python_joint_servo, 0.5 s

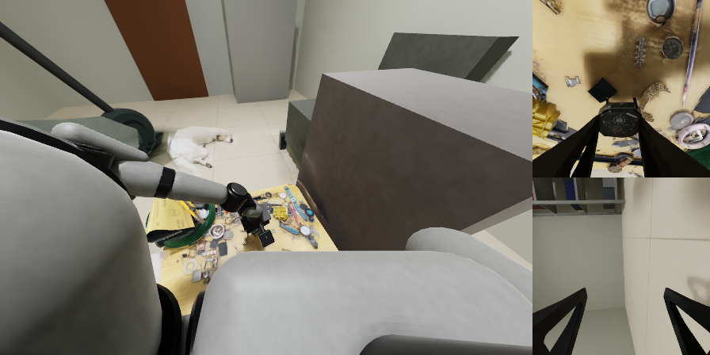R joints 34 37 17 -42 -88 -31 -86, -250 -452 -122, -99 -1 -11, 11 -1 -99, 89. L joints -66 44 -102 -110 -33 9 -52, 339 97 63, 2 1 -100, -46 89 0, 42. Torso joints 188. Base. Camera 64 59 629, 70 -1 -71, 0 -100 1
right.servo_j([0.602, 0.647, 0.300, -0.735, -1.531, -0.537, -1.503])
right.gripper.move(0.089)
left.servo_j([-1.145, 0.775, -1.777, -1.925, -0.577, 0.156, -0.905])
left.gripper.move(0.042)
torso.move(0.188)
base.move(0.000, 0.000, 0.000)

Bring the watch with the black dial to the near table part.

left.servo_j([-1.074, 0.701, -1.832, -2.061, -0.562, 0.488, -0.934])
left.gripper.move(0.037)
